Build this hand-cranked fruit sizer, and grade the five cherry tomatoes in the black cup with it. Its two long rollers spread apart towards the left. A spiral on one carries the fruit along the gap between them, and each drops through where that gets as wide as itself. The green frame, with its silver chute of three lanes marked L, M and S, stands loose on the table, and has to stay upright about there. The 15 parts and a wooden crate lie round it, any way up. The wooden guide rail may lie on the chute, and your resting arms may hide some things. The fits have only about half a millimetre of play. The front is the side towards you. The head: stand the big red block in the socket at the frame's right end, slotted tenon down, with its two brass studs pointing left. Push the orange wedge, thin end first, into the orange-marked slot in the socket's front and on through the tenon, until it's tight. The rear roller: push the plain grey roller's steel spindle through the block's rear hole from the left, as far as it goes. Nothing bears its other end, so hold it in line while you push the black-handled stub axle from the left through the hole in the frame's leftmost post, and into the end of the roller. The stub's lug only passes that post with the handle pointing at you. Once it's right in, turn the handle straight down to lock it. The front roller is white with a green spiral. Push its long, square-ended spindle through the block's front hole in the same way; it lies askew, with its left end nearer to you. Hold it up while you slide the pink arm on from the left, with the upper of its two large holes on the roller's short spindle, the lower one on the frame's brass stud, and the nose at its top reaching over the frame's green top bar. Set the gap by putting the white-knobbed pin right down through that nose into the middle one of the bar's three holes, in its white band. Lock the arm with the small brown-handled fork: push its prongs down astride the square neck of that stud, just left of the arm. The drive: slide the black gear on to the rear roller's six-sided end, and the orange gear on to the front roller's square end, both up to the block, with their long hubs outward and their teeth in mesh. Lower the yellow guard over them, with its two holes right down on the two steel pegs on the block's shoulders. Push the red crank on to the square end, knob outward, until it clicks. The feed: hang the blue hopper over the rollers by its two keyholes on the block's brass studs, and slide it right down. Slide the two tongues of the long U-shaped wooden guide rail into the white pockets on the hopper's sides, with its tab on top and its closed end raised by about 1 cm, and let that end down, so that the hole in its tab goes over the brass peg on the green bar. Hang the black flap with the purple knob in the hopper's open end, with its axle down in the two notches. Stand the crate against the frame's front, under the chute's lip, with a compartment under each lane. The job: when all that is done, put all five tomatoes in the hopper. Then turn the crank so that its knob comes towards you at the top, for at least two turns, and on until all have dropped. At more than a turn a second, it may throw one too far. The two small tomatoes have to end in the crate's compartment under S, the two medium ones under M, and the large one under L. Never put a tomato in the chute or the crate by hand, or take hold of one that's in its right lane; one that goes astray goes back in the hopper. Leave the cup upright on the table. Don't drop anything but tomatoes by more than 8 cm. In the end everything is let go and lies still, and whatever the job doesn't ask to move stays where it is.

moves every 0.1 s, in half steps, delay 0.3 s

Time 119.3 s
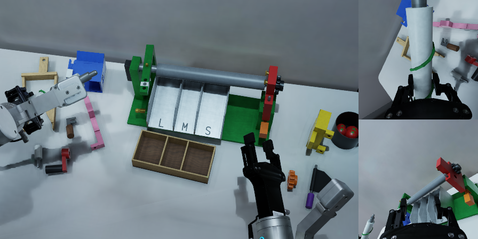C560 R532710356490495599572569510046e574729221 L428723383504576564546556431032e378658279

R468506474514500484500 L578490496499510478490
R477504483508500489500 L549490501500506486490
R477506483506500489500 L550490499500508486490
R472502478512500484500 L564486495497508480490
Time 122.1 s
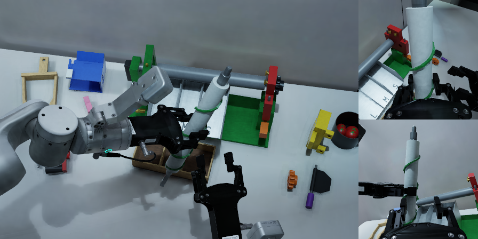C560 R513708348485470594592530524046e569731221 L507705361586541530537489408032e389672290

L519480493499502492490
L516480496499502492490
L515482494501502492490
L516482496501502492490
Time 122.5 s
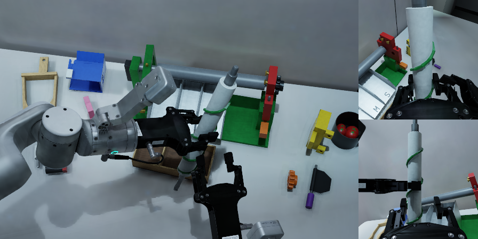C560 R513708348485470594592530524046e569731221 L512702359589536527534484407032e390673291

L516482496499502492490
L512484496499502494490
L504488501
L502490502
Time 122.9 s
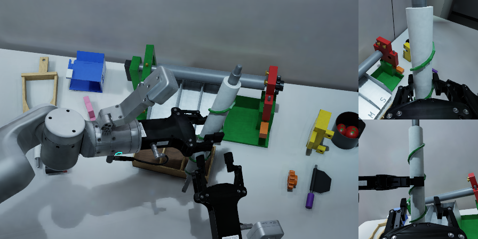C560 R513708348485470594592530524046e569731221 L514701358591532526533482407032e391674291

L502488502
L502488502
L502488502e502510500
L502492502e502510500
hold
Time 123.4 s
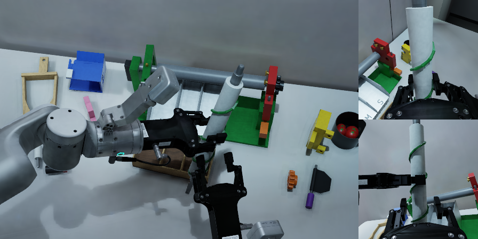C560 R513708348485470594592530524046e569731221 L515700357592531525532481407032e391674291

hold
hold
R498496514
R494492527
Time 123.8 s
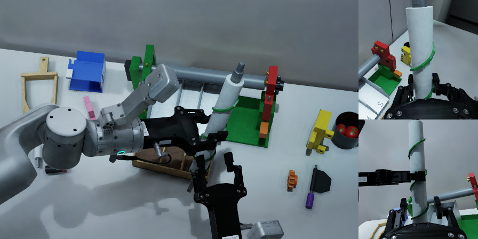C560 R513708348485470594592530524046e568731222 L515699358592530525532481407032e392675291

R497490523
R499492520
R499494520
R499494518
R500496512
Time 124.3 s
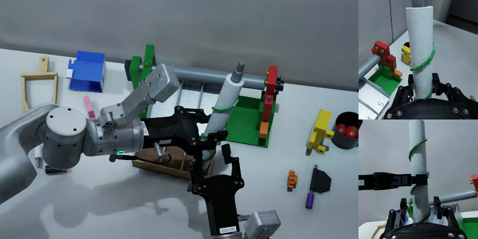C560 R512707352485470594592530524046e567731224 L515699358592530525532481407032e392675291

R500496512
R500494514
R502494516
R502496512
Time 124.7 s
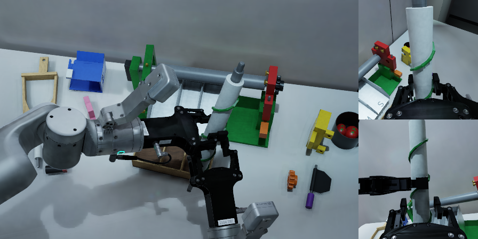C560 R511706355485470594592530524046e566731227 L515699358592530525532481407032e392675291

R503498506500500500460
R502500502500500500460
R502500502500502500466
R504500501500502500468
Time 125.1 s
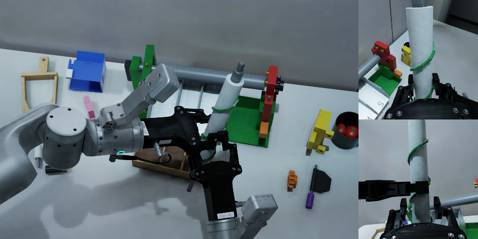C560 R511705357485470594592530524041e565731229 L515699358592530525532481407032e392675291

R504500501500502500468
R504502501498500500468
hold
hold
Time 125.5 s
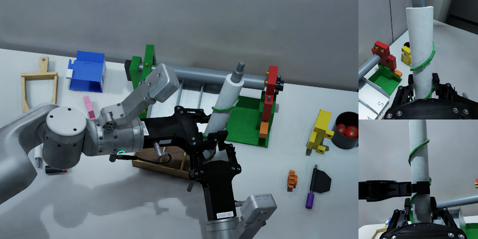C560 R511705357485470594592530524033e565731229 L515699358592530525532481407032e392675291

hold
hold
L500500500500500500514
L500500500500500500509
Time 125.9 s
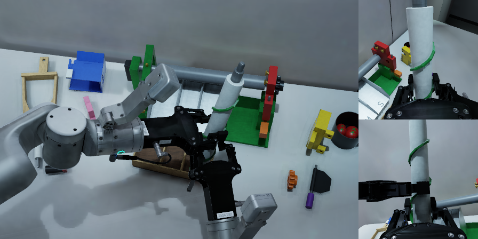C560 R511705357485470594592530524033e565731229 L515699358592530525532481407032e392675291

L483496494500500500507
R491494495 L470494490
R491494495 L471494494
R493494497 L479494493
R496496499 L481494493
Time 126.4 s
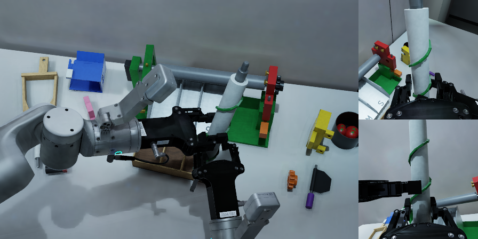C560 R512706358486471595592530523033e566731229 L513698357592530525531481407040e390675290

L481496495
L483498494
L485498494
L487496494
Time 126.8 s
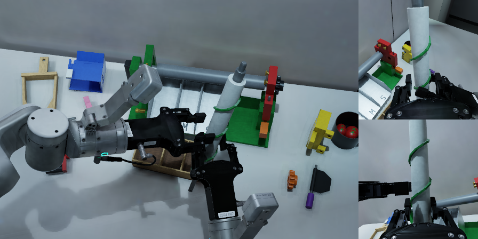C560 R511705357485471595592530524033e565731229 L509696356592530525532481407040e387674288

L485496496
L489498496
L496502499
L500502498
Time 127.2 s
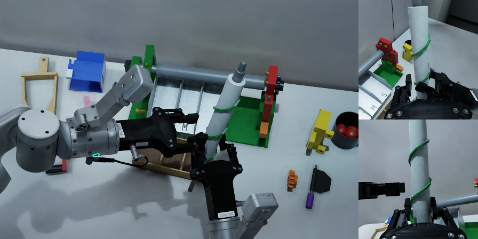C560 R511705357485471594592530524033e565731229 L506695355592530525532481407040e385673286

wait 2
L501482518498494512500
L504460538497488523500
L509462559501488522500
L508488570501490520500
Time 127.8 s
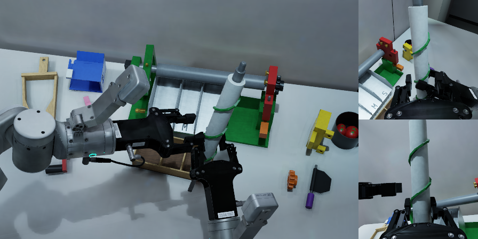C560 R511705357485471594592530524033e565731229 L505695355591532526533481407040e385672286

L506508568499490518500
L506510568499490518500
L507516572499490518500
R500500500 L507516574499490518500
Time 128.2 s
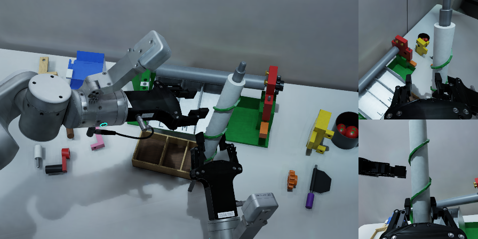C560 R511705357485471594592530524033e565731229 L506691368582547533543486411040e393667293

L503512544500494512500
R497502482499496490490 L504512544500492512500
R495502464497492478490 L503524560499490518500
R496504458496492474490 L508524566499490520500
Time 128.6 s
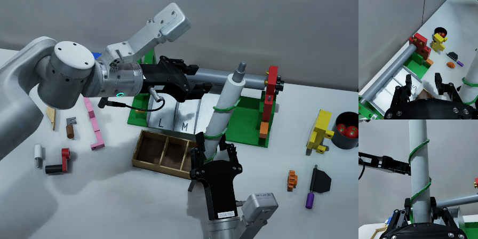C560 R511705357485471594592530524033e566731229 L507693380575555536549490413040e403663299

R496504456496492474490 L504538554497488521500e568498522
R495506452496490472490 L501556546497488523500e565508519
R497506464497492478490 L502550530496492517500
R492514471496492474490 L502526512497496509500
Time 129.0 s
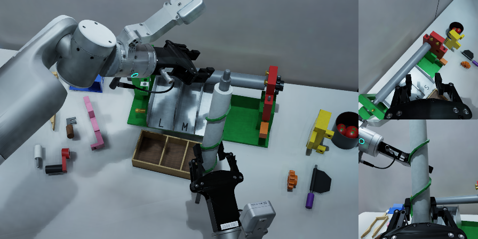C560 R510705350475476594594515529033e574729225 L508698392563566541557497418040e414661304

R488524472495488466490 L499510504
R482538485494486462490 L496504503
R480544501497488464490 L496504503
R477550511497488464490 L496504501
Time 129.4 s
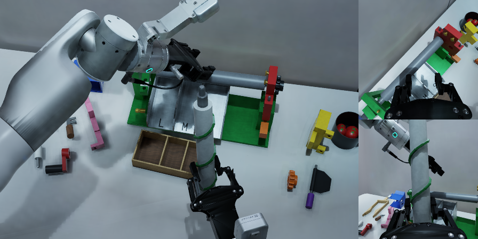C560 R508707343466483592594500535033e581726222 L509704395557570542559500419040e422661305

R480556515494488462490 L498504500
R480554517494490462490
R480554517497490464490
R478552517497488464490
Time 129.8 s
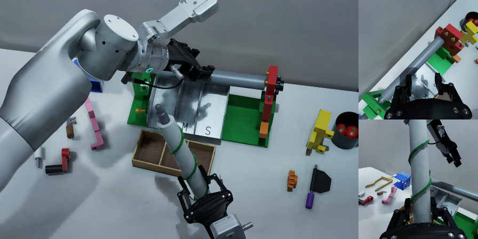C560 R502716343454496589587478544033e586722225 L509704396557571542560500420040e422661305

R481552519495488464490
R486538528497488464490
R491528538497488464490
R504512552497490464490
